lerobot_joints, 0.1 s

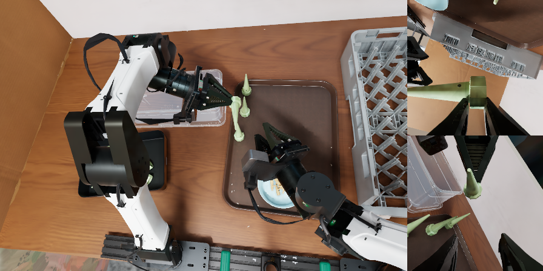R joints 57 83 20 58 24 -53, 274 22 193, 85 52 -8, 35 -45 82, 37. L joints 1 115 96 -84 61 -100, 357 109 203, -7 -87 -48, 93 11 -35, 13. Camera 40 24 754, 37 22 -91, 10 -98 -19
{"right_j1.pos": 57.4, "right_j2.pos": 83.0, "right_j3.pos": 20.0, "right_j4.pos": 58.3, "right_j5.pos": 23.5, "right_j6.pos": -53.2, "right_grip.pos": 39, "left_j1.pos": 0.7, "left_j2.pos": 115.4, "left_j3.pos": 96.2, "left_j4.pos": -83.8, "left_j5.pos": 61.1, "left_j6.pos": -100.1, "left_grip.pos": 14}

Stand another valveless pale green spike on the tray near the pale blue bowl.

{"right_j1.pos": 57.3, "right_j2.pos": 84.9, "right_j3.pos": 21.5, "right_j4.pos": 59.2, "right_j5.pos": 22.6, "right_j6.pos": -53.6, "right_grip.pos": 39, "left_j1.pos": 0.7, "left_j2.pos": 115.4, "left_j3.pos": 96.2, "left_j4.pos": -83.8, "left_j5.pos": 61.1, "left_j6.pos": -100.1, "left_grip.pos": 7}
